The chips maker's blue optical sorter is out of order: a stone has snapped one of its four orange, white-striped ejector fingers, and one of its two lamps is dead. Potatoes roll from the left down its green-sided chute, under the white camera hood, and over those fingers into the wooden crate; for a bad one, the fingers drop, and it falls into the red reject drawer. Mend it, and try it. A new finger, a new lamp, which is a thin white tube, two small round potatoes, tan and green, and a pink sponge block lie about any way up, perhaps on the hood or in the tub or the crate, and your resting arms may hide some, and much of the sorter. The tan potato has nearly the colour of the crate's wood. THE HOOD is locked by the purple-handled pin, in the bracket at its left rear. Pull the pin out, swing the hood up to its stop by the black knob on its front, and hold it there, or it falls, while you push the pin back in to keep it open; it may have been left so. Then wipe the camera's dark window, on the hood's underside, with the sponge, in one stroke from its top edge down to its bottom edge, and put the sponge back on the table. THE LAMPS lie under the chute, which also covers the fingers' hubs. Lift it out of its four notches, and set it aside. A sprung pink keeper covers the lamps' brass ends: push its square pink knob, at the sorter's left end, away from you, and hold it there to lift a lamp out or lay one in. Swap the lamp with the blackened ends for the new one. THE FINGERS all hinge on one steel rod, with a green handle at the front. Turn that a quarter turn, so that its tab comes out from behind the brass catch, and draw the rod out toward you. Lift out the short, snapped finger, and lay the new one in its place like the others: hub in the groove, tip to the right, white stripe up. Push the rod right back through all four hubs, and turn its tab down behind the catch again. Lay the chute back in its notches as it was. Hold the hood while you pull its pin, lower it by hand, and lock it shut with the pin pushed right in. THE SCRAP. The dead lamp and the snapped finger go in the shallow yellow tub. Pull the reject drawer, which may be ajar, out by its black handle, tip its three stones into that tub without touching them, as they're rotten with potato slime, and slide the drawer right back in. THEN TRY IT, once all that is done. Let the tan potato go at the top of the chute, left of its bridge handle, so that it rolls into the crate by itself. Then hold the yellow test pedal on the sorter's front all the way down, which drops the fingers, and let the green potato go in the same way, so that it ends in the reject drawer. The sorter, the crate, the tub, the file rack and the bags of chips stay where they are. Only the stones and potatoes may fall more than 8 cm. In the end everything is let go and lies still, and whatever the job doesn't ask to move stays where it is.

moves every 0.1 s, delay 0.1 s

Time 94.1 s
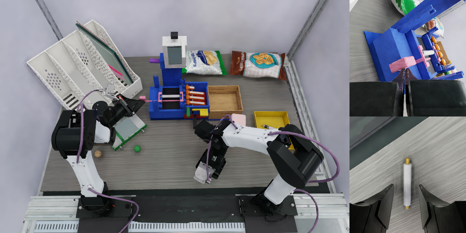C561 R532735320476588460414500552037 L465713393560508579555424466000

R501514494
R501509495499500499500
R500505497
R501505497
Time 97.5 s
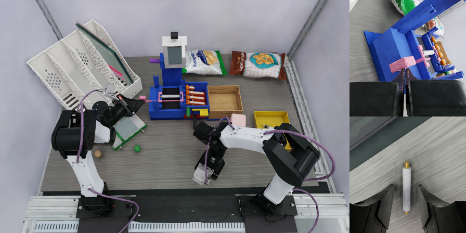C561 R531737320476588460414500552026 L465713393560508579555424466000

R505509496499500498475
R507509495498499497490
R507509495498499497490
R507509495499499497490
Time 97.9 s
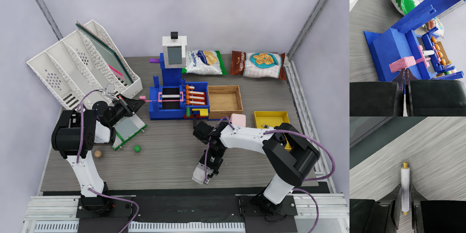C561 R531737320475588460415499552011 L465713393560508579555424466000

R505496498
R503483500500499498490
R503477500
R502472501
R502469501
R503468500
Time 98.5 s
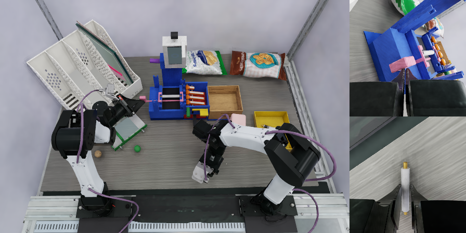C561 R531733320476588459415501552011 L465713393560508579555424466000

R503474499
R503481499
R503490499
R503495499
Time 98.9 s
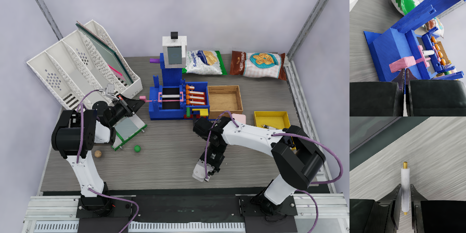C561 R531729320477588459415501552011 L465713393560508579555424466000

R502498500
R503500499
R503500499
R503500499
R502499500
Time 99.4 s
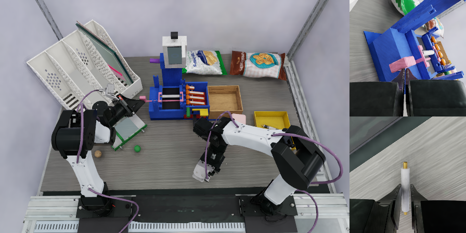C561 R531730320477588459415502552011 L465713393560508579555424466000

R502498500
R502498500
R502498500
R502498500
R502498500
R502498499
R501498500
R501497500
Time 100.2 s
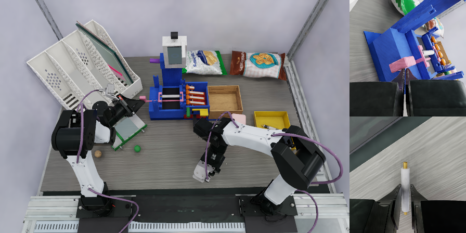C561 R532730320477588459414502552011 L465713393560508579555424466000

R500497500
R500497500
R500497500
R500497500
R500497500
R500498500
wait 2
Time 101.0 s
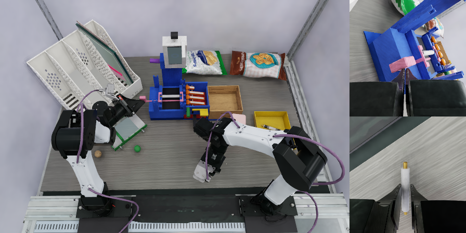C561 R532729320477589460414501552011 L465713393560508579555424466000

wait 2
R499479509502503500490
R496458518504506499490
R483450541510513501490
R471450561515519503490
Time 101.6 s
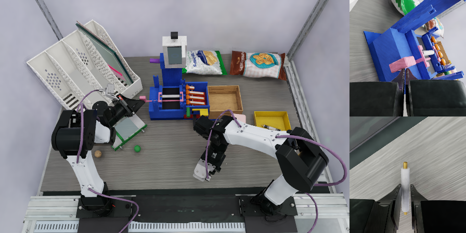C561 R531724322476590463415499552011 L465713393560508579555424466000

R472459567515525502490
R476464568514528501490
R478466569513530501490
R479463571513532503490
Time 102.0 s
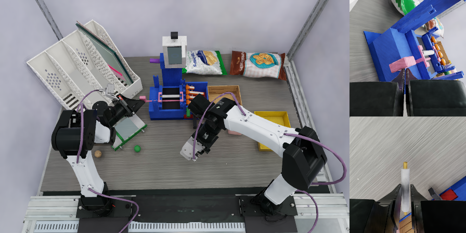C561 R521710340466593483426485566011 L465713393560508579555424466000

R479464575514534506490
R478466579515536509490
R478470582516538512490
R477471586517540515490
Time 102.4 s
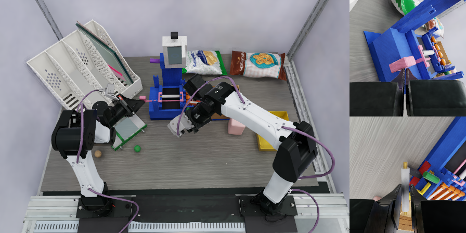C561 R515698361460591509452470582011 L465713393560508579555424466000

R474473588518540519490
R472473591519541522490
R463501568514531518490
R454527545509522513490
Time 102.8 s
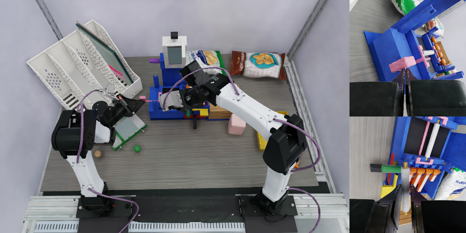C561 R510695379457584532481457588011 L465713393560508579555424466000

R456537526506514509490
R458537515504508506490
R468520512498506506490
R477510514491506506490
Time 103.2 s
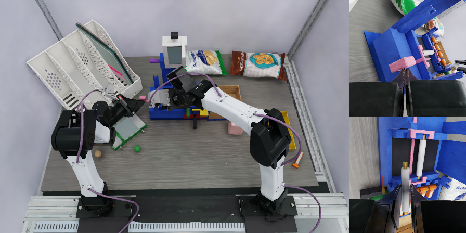C561 R499704384457581540493453588011 L465713393560508579555424466000

R482508513485505505490
R484507508483504505490
R490504504486503505490
R495504502490503504490
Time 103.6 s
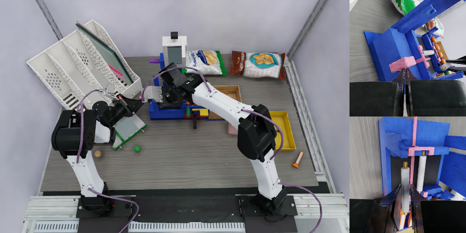C561 R493707386456584532495462592011 L465713393560508579555424466000

R495504502496502503490
R492503505500502504490
R491501509502502504490
R492501509502502504490
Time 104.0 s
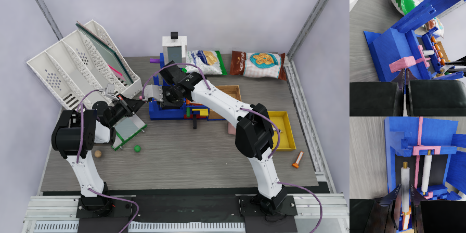C561 R494708385457586528496467594011 L465713393560508579555424466000

R492501509502502504490
R492501509502502504490
R492501510502502504490
R492501510502502504490
R493501509501502504490
R494502508501502504490
R494502507501502503490
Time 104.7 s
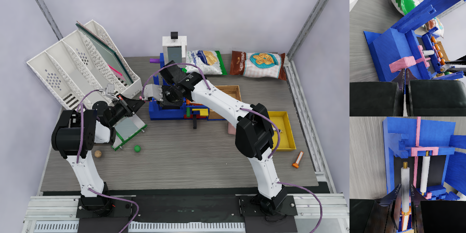C561 R493707386456585529497467594011 L465713393560508579555424466000

R494502507501502503490
R495503507501502503490
R495503507501501503490
R495503507501501503490
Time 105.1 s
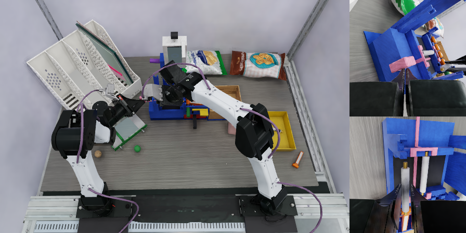C561 R493707386456585529497466594011 L465713393560508579555424466000

R496503506
R496503506
R496503506
R495502506
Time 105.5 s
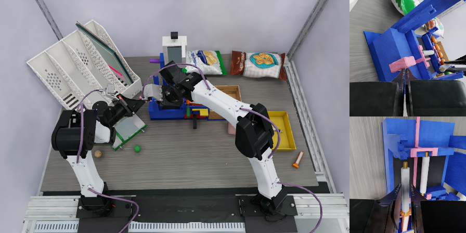C561 R493707386456585529497466594011 L465713393560508579555424466000

R495501506
R495501506
R495502506
R496502506
R495502506
R496502506
R495501506
R495501506
R491498509501501504490
R488496511501501506490
R485494513502501507490
R485494512502501507490
R487493512502501507490
R488493511502501506490
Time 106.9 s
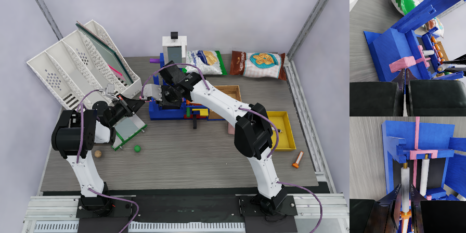C561 R492708386455584529498467594011 L465713393560508579555424466000

R491494510502501505490
R494496508502501504490
R497498506501501502490
R499499505
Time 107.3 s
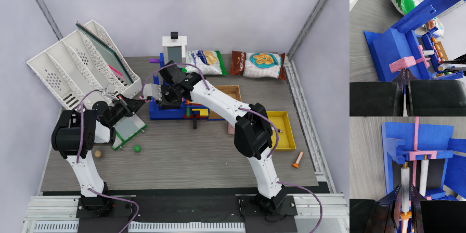C561 R492708386454584529498467594011 L465713393560508579555424466000

R500500504501501501490
R500500504
R500500505
R500499505
R500499505
R499499505
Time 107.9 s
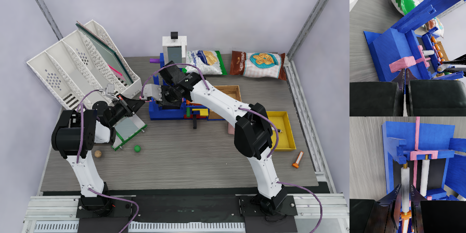C561 R492708386455584528498467594011 L465713393560508579555424466000

R499498505
R499497506
R499497506
R499497506
R499497506
R499497505
R499498506
R499498505
R499498505
R499498505
R499498505
R499498505
R499498505
R500498504
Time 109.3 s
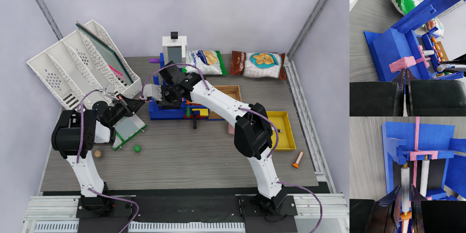C561 R492708386454584529498467594011 L465713393560508579555424466000

R500498504
R499498504
R499498503
R499498503
R499498504
R500498504
R500502505498502502490
R500505506494503502490
R499512505494502502490
R498518504494502502490
R499520500494501501490
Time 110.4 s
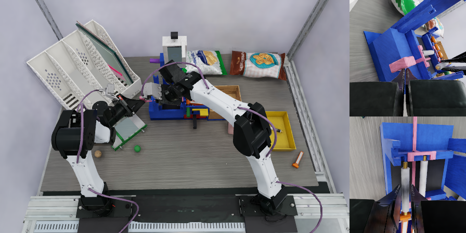C561 R492709388454584528499468595011 L465713393560508579555424466000

R497518499496500502490
R497518499497500501490
R497518499497500501490
R496516500
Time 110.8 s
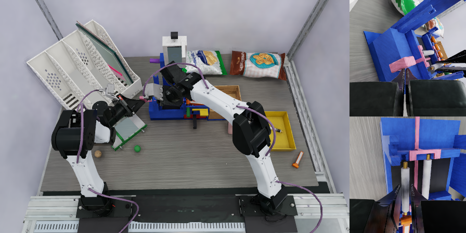C561 R493712388454585526500470596011 L465713393560508579555424466000

R496514500
R497514500
R497509497498499500490
R497504495499498500490
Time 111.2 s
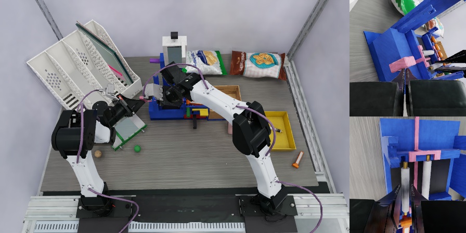C561 R493713388454585527500470595011 L465713393560508579555424466000

R497504495
R497504495
R497504495
R497504495
R497504495
R497504495
R498504495
R497504495
R494504496
R492503496497500500490
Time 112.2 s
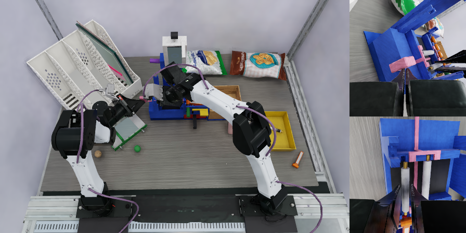C561 R493713388454584527500470595011 L465713393560508579555424466000

R490503497
R489503497
R488502496
R490502497
R493500498
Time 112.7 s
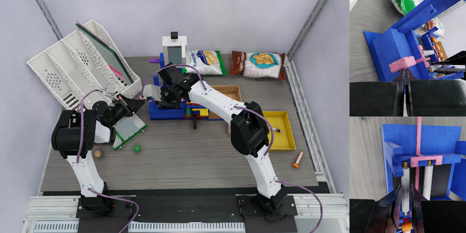C561 R491714388454585526499470595011 L465713393560508579555424466000

R493499498
R493505498
R493509498
R493513498
R493513498
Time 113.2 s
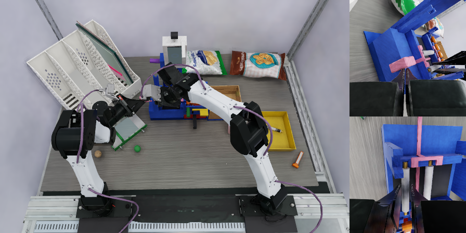C561 R491714388454585526500471596011 L465713393560508579555424466000

R493514498
R493514497
R493514497
R493514497
R495509496499500501490
R496504496499499501490
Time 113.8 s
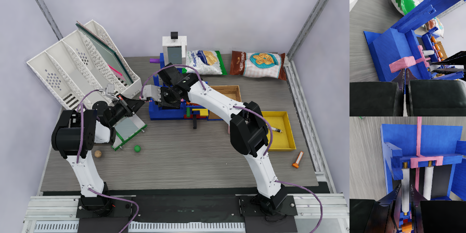C561 R491714388454585527500470595011 L465713393560508579555424466000

R496504496
R496504496
R496504496
R496504496
R496504496
R496504496
R496504496
R496504496
R496504496
R496504496
R496504497
R496504496
R496504497
R496504497
R496504496
R496504497
R496504497
R496504497
R496504496
R496504497
R496504496
R496503497
R496504497
R496504497
R496504496
R501503499499499500514
R506503503499499500509
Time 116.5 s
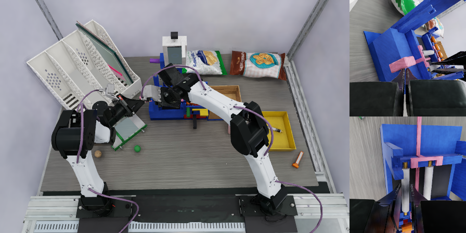C561 R491714388454585527500469595011 L465713393560508579555424466000

R506503502499499500508
R507500506
R514495501499500498500
R520490496
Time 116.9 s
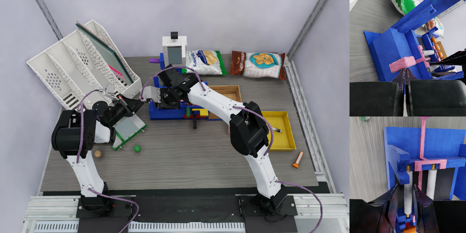C561 R490715387453584526499470596021 L465713393560508579555424466000

R522486494
R524481493498500497500
R521473497503501498500
R517468501509501498500
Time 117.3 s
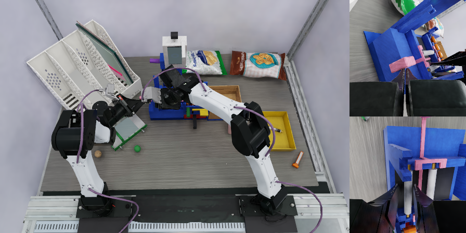C561 R490715387452584526498469595021 L465713393560508579555424466000

R516464503514502498500
R516461504518502498500
R513460506521502498504
R511460509524502499500
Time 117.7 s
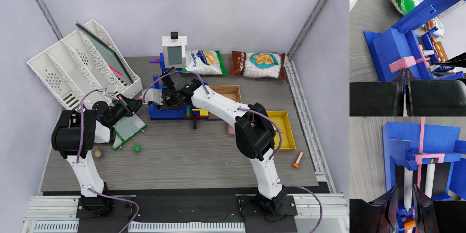C561 R492713385452582532497463593021 L465713393560508579555424466000

R510463514520503499500
R509464521518504501500
R507465525513505502500
R506469523509505502500
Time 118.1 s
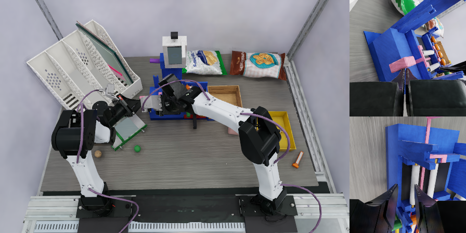C561 R491712383453580537494455589024 L465713393560508579555424466000

R507471520508504501500
R507470520508504501500
R509473519507504501500
R509475518507504500500
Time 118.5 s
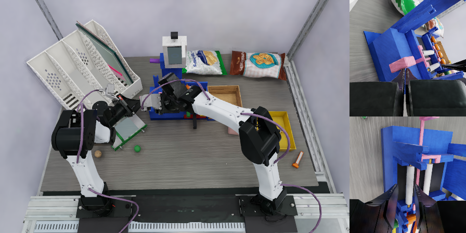C561 R490710384452579539495454588024 L465713393560508579555424466000

R510476518507504500500
R510475518507504500500
R510475518507504500500
R510476518507504500500
R510475518507504500500
R510476518507504500500
R510476518507504500500
R510475518507504500500
R510475518507504500500
R510475518507504500500
R510476518507504500500
R510476518507504500500
R509477517506504500500
R510480515506504500500
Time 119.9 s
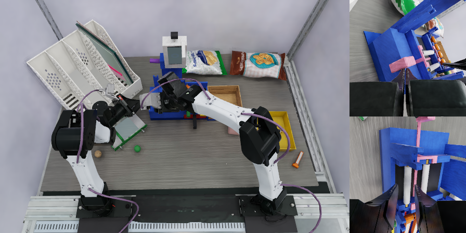C561 R490709384451578539496453588024 L465713393560508579555424466000

R510481515506504500500
R511483514505504500500
R511483514505504500500
R511483514505504500500
R510483514506504499500
R511483514506504499500
R509483513505503500500
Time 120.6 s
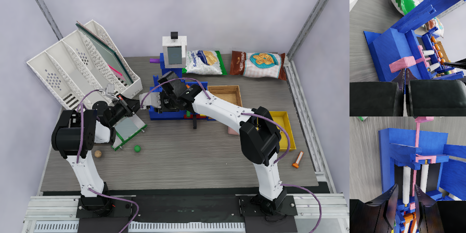C561 R490708384452578540496453588024 L465713393560508579555424466000

R508483512505503500500
R507483511504502500500
R506483510505502500500
R506484510504502500500
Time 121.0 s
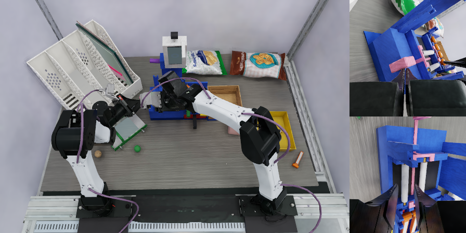C561 R491708385452578541496452588024 L465713393560508579555424466000

R506485509504502500500
R506485509504502500500
R512472515508503500500
R517458521511505501500
R517458520511505501500
R514460517510504501500
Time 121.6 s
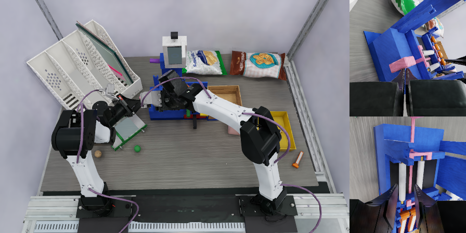C561 R492707387453578542497451587024 L465713393560508579555424466000

R508471510507502501500
R504483505504501501500
R502490502
R502493501501501500500
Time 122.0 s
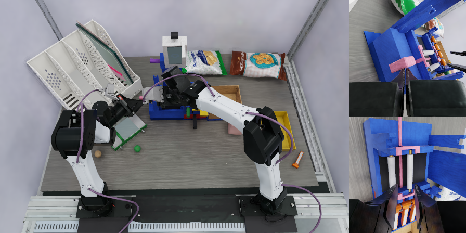C561 R493703389453576545499448585024 L465713393560508579555424466000

R501495501
R500498500501500500500
R499500499500500500500
R498503498
R498503498
R499503498
R500503499
R501503500
R501503500
R501503500
R500503500
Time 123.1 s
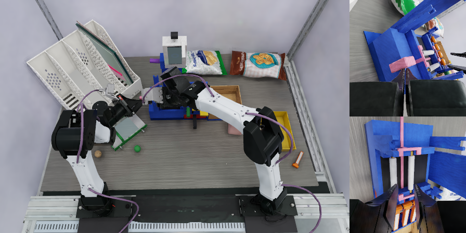C561 R493703388453576545498448585024 L465713393560508579555424466000

hold
hold
hold
hold
